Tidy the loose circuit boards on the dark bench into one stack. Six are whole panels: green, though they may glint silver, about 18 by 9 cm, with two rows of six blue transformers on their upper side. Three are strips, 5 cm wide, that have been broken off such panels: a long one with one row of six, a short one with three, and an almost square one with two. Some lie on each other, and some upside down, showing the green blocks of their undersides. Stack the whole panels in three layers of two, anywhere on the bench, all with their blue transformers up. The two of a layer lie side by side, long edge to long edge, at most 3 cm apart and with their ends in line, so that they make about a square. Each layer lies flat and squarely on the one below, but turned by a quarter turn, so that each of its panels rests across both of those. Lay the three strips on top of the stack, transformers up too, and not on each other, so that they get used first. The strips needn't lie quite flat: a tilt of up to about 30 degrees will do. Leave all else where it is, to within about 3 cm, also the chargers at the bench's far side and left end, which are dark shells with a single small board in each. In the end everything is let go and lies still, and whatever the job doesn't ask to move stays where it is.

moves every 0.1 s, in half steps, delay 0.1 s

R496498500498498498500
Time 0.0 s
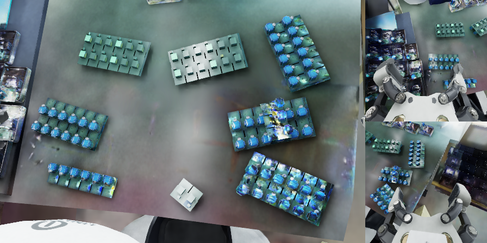C572 R566671299474558577595500532121e544653186 L366668309524559577595499470120e368652187

R492496501496494498500
R480488505492486493500
R472484504489480489500e563454494
R464476505487472485500e580436498
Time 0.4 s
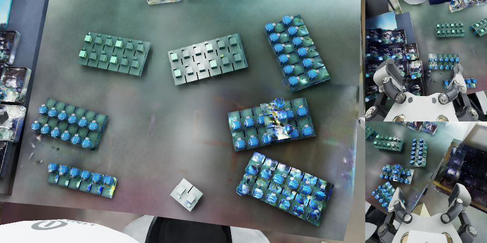C572 R564669300471562573592499538121e548650187 L366668309524559577595499470120e368652187

R458478503483468481500
R458476505483468481500
R457474507483466483500e580416532
R459472507483466481500e581402538
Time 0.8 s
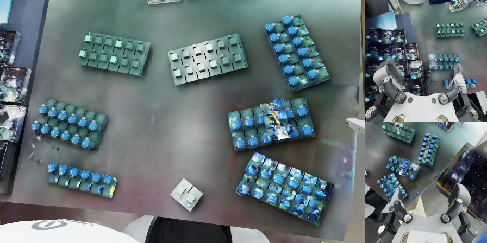C572 R555664301464572559581494558121e563638190 L366668309524559577595499470120e368652187

R460478503481468481500
R460480503481468481500
R462476505483468481500
R463474507483468481500e543376567
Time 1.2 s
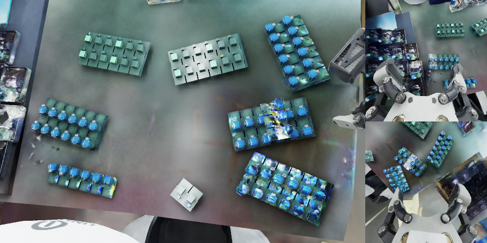C572 R546659302462583540565493576121e577618200 L366668309524559577595499470120e368652187

R463474507483468481500e531358572
R464478505483470481500
R462484505483470481500
R455502519487470483500e477374591
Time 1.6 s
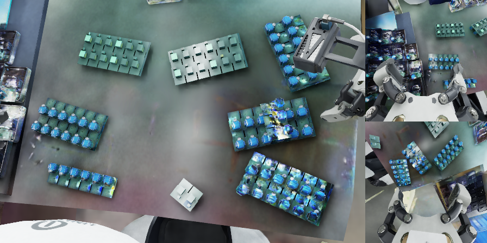C572 R537653303465591522546496589121e581593215 L366668309524559577595499470120e368652187

R448520528491472485500e463392598
R454538529495478488500
R454544531499482492500
R452546533500484494500
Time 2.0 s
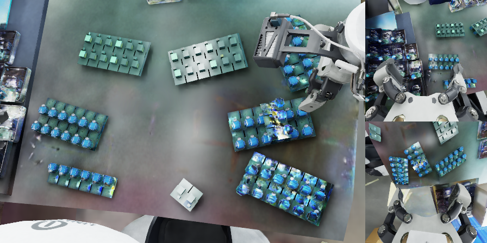C572 R527657309470595513529496596121e576575232 L366668309524559577595499470120e368652187

R469528520500490496500
R470528520500490496500
R462536531502488496500
R451544535502484496500
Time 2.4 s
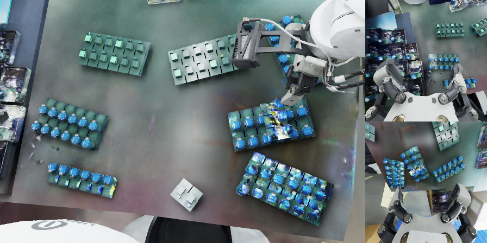C572 R520664314472595511520494598121e571573243 L366668309524559577595499470120e368652187

R466532522500490498500
R466530524500490498500
R458536533502488496500
R449544534502484496500
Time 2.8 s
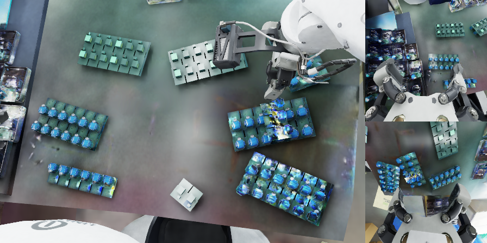C572 R512671320473596510512493599121e564574253 L366668309524559577595499470120e368652187

R466532524502490496500
R466532524500490496500
R458536533502486496500
R449542534502484496500
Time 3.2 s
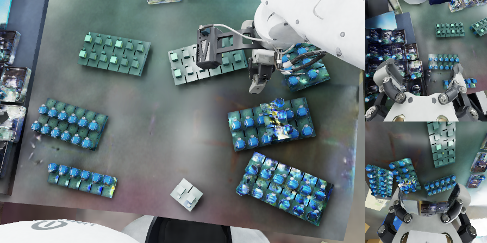C572 R504678326475596509503491600121e556577263 L366668309524559577595499470120e368652187

R466530522500490498500
R464530524502490498500
R458538533502488496500
R450542532502486496500
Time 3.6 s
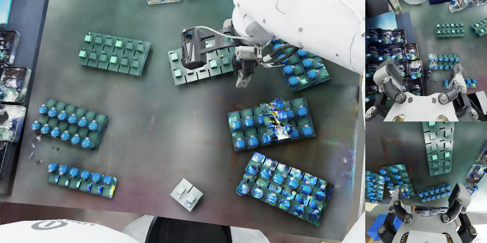C572 R496685331477597509494490599121e548581270 L366668309524559577595499470120e368652187

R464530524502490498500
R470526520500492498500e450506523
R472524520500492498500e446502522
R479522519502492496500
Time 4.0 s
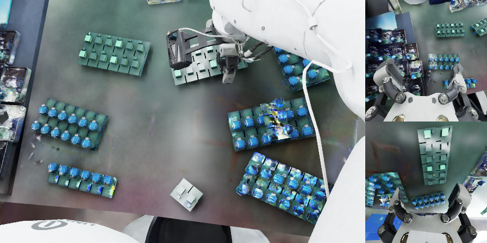C572 R488691336477597508486489598121e538585276 L366668309524559577595499470120e368652187

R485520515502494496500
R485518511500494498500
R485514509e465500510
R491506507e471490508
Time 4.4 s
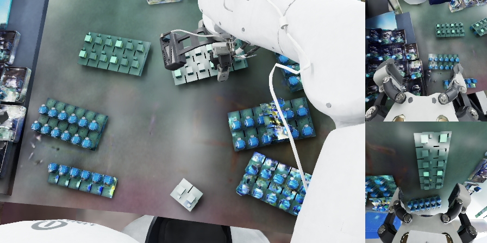C572 R485695339478597507482489598121e531587279 L366668309524559577595499470120e368652187

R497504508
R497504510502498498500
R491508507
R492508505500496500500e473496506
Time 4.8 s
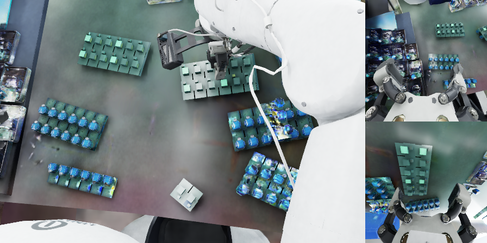C572 R484696340479597508481488597121e527587280 L366668309524559577595499470120e368652187

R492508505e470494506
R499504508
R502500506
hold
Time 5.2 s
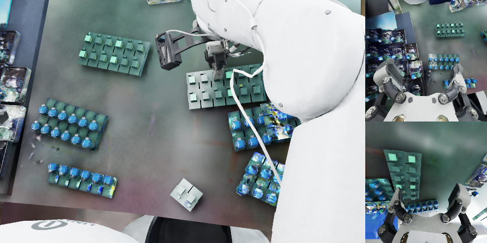C572 R482697341478597507479488597121e523587281 L366668309524559577595499470120e368652187

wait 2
R499500488498502500500
R500502476496506500500
R504506450492510499500
R507506432488514499500
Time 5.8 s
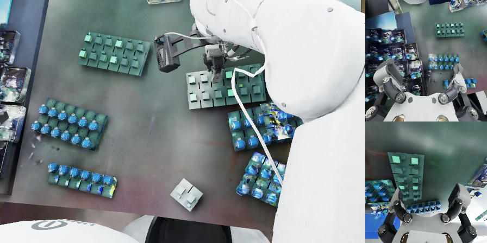C572 R482698338479597506482490598121e524585281 L366668309524559577595499470120e368652187

R506504448490510499500e506478494
R505516462492508499500e498490500
R505528462492510499500
R502524468494506500500
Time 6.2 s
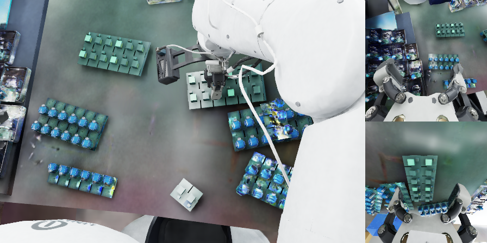C572 R483700328479598502491496600121e526583280 L366668309524559577595499470120e368652187

R503530484
R502534496
R502538494
R500526498
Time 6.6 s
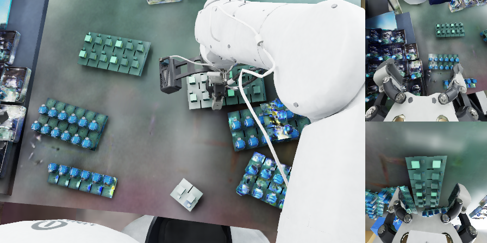C572 R483706325479598500493498600121e525586280 L366668309524559577595499470120e368652187

R500522498e480508505
R500518500e478506504
R504516500
R502514502
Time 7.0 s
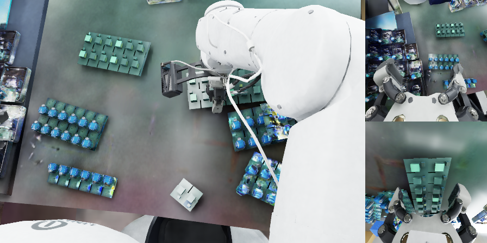C572 R483710325479598500492498600121e523588281 L366668309524559577595499470120e368652187

R500514500
R500512500
R502510500e482502503
R500510500e480500503
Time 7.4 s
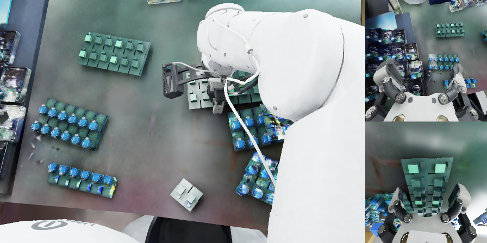C572 R483713325479598500493498600121e522590281 L366668309524559577595499470120e368652187

R504506502500498498460
R502504502500500500460
R500502500500500500460
R500502496498500500460
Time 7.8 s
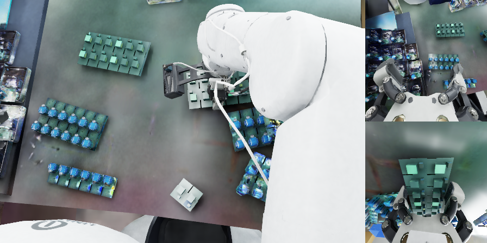C572 R483713325479598500492498600100e519590282 L366668309524559577595499470120e368652187

R500502496498500500460
R500502496500500500460
R500502496
hold
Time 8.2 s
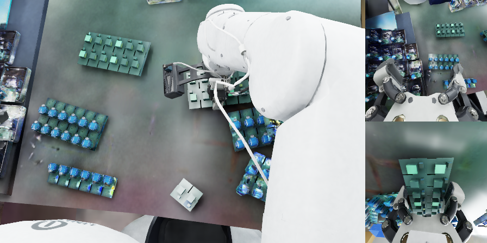C572 R483713325479598500492498600100e519590282 L366668309524559577595499470120e368652187

hold
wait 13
R500494498
R500488498
R500462500 L508498501498502498500
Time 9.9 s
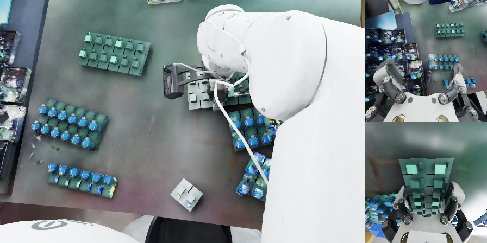C572 R483713325479598500492498600100e520589282 L366668309524559577595499470120e368652187

R502440504 L516494501498506496500
R499424508 L534488502497510490482
R499422508 L548484501495514486482
R499434508 L540486503495512490488
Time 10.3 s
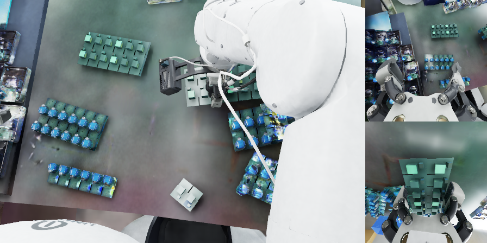C572 R483703324479598499492499600100e521581280 L371666309532559574594493465109e366652189

R498436506500502502490 L546484505495514488500
R498432502 L562478504493520481500
R498438506502502504490 L556480504493518483500
R498446504499506510490 L554480506493516485500e452486525
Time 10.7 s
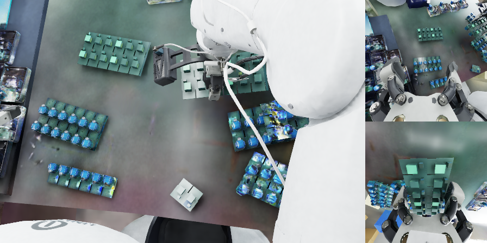C572 R483691324478598499493500600100e524572277 L382662309547558567587481455103e362652194

R496448500497510516490 L564478505493518481500e446482528
R496456502497508516490 L554484502493518485500
R496460500497510520490 L554484502493518485500
R494462498494514524490 L564480505491520481500
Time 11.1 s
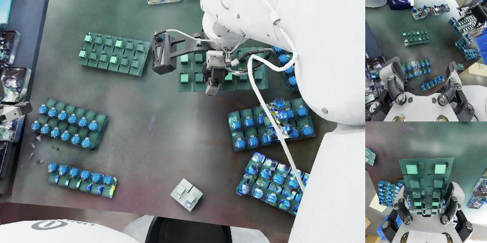C572 R483682324469595497499502600100e529568275 L394658309561554557578468446103e354650200

R496468498494514522490 L556482504493516483500e459484535
R494468498494514522490 L556480504493516485500e455478537
R494464496494514526490 L562482500491520483500
R496466500496512522490 L556482504493518483500
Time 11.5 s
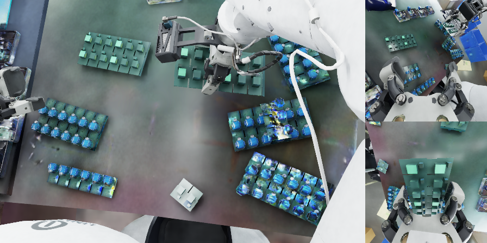C572 R482676322454589497508508599100e536567272 L407654310575548546566456439103e348648208

R496466498494514522490 L554482504493518483500
R492464495492514526490 L564478505493520481500e482490551
R496468498494512522490e543512481 L556482504495516486500e481486547
R496468498494514522490e544512479 L554484504493518487500
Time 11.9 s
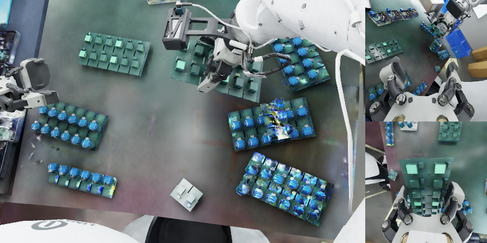C572 R481670321440580498516515598100e544568268 L419649310586539533551445434103e347648217

R494464496494516526490 L564478503491520481500
R496468496494512522490 L556480504493516483500
R496466498494512522490 L558480502493518483500e509498549
R494462498494514526490 L566476503491520479500e510496557
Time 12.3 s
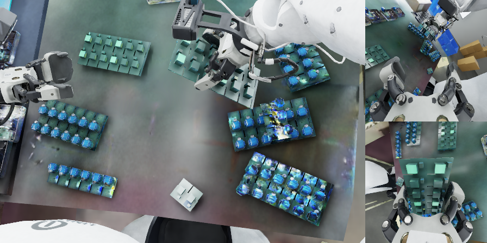C572 R481665320429570500522522595100e551570264 L431645310593530520535436432103e349649227

R496466498494512522490 L556482504493518483500
R496466496494514522490 L556482504493518483500
R494462496494516526490e540520471 L564476505493520481500
R498468496494512522490e538522473 L558480504495516484500e523496548
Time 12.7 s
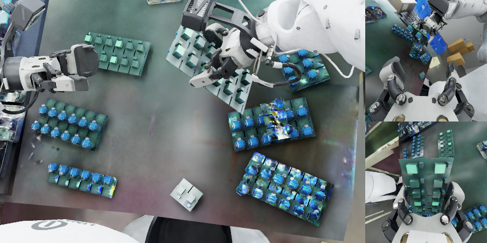C572 R480659319418558505527531591100e557572261 L443641310598518505517429432103e353649236

R496468498494512522490 L558478504493516483500e523492550
R494464496494514524490 L562480502491520483500
R496468496494514522490 L558480502493518483500
R496464496494516526490 L558480504493518483500
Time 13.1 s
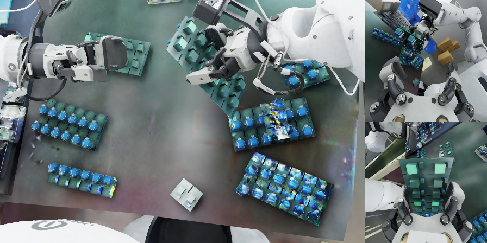C572 R479653318411545510530540587100e563576256 L455636310600506492499424435103e360648246

R498456496492518531490 L562478504493520481500e540488553
R499454492490520533490 L552482504495514486500e525484544
R497456490490520533490e537536457 L534492504497508492500
R497456490490520533490e537540455 L516496501498504496500
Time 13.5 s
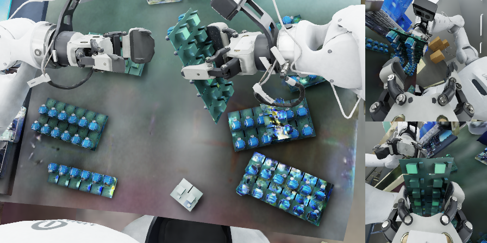C572 R479645317406526520531552580100e568579250 L465632311598494481483423439103e367647254

R497452492492520533490 L506498498
R496450494492520533490 Le481486509
R497452492492520533490 Le479484511
R499456492492518531490
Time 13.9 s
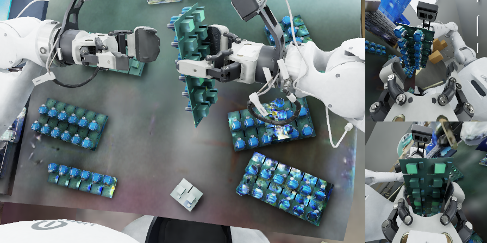C572 R478636315406506533529564571100e574585242 L467632311598492480482423439103e367646256

R499462492492514527490
R498468496494512522490
R498474496495510518490e512522479
R498476496497508514490e509520481 Le485488509
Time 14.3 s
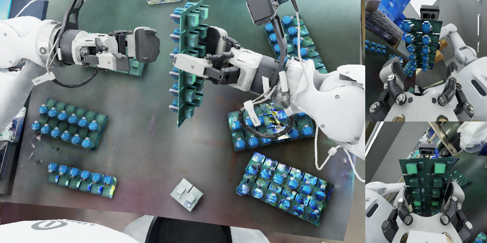C572 R478630314410492542524573564100e576589238 L467632311598493480482423439103e366645256

R500480498497506512490 Le485486509
R500482498499506510490
R500482498499506510490
R498484498497506510490
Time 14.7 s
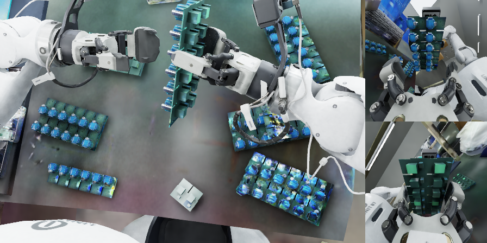C572 R478627313413486547521576562100e578591236 L467632311598493480482423439103e364644257

R500482500497506510490
R500486500500502506490
R500492500
R500494500 Le494492506
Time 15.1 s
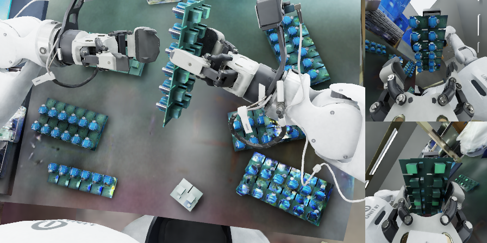C572 R478626313415483549519578560100e578592235 L467632311598493480482423439103e364644257

R502494502 Le494492506
R502492502
R500494502
R502494502
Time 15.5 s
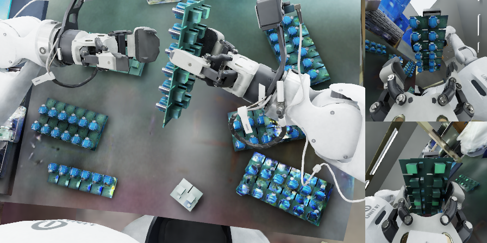C572 R478626313415483549519578560099e578592235 L467632311598493480482423439103e363643258

hold
hold
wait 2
L511506491
L521514481498500500500
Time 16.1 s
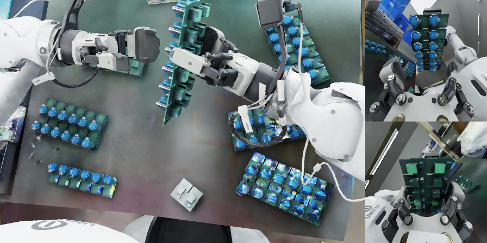C572 R478625313415483549519578560099e578592235 L467632311598493480482423439103e363643257

L528516476
L530512478
L525508484
L521506485
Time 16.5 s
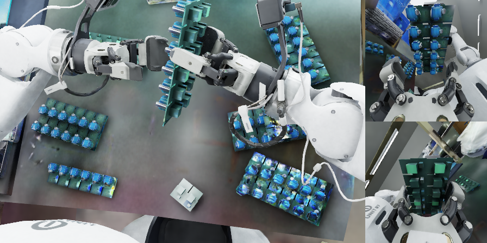C572 R478625313415483549519578560099e578592235 L472634307598493480482422439103e365645256

L515506489
L513504493
L512504495
L514502495
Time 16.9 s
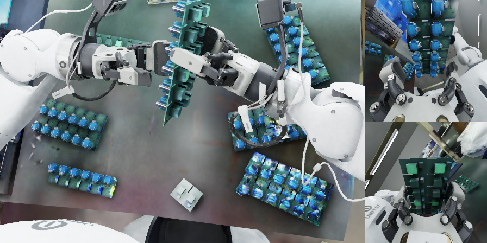C572 R478625313415483549519578560099e578592235 L474635305598493480482422440103e366646255

L512502495
L512502495
L510502497
L506502496498500502460
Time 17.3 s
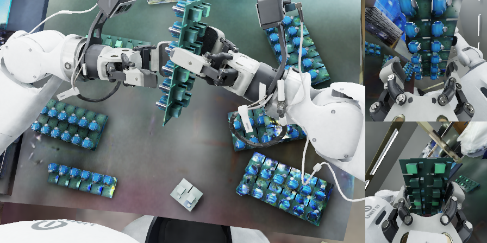C572 R478625313415483549519578560099e578592235 L477635305598493480482422440103e367646256

L502502498498500502460
L500502498500500500460
L500504500500500500460
L500504500500500500460
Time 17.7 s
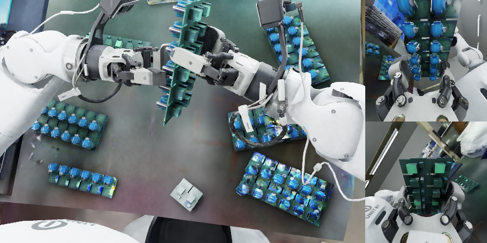C572 R478625313415483549519578560099e578592235 L477635304598493480482422440073e367646256

L500502500500500502460
hold
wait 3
R498500500500500500522
R498500498500500500522
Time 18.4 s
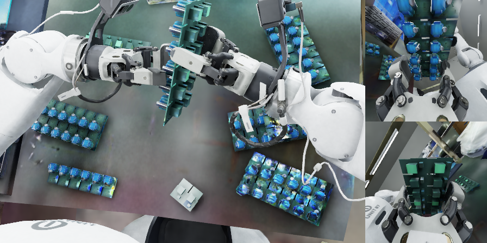C572 R478625313415483549519578560100e578592235 L477635304598493480482422440073e367646256

R498500498500500500519
L500494502
R502504502 L500494502
R502504502 L500496502
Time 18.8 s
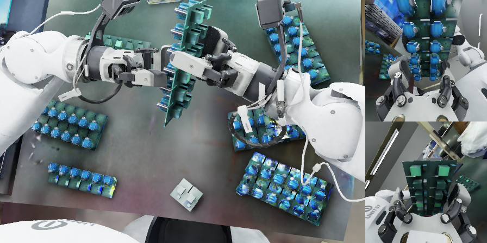C572 R478625313415482549519578560120e578592234 L477636304598494480483422440073e367646256

L500496502
R510504497
R521504493
R541506485500500498500
R556510478500500496500
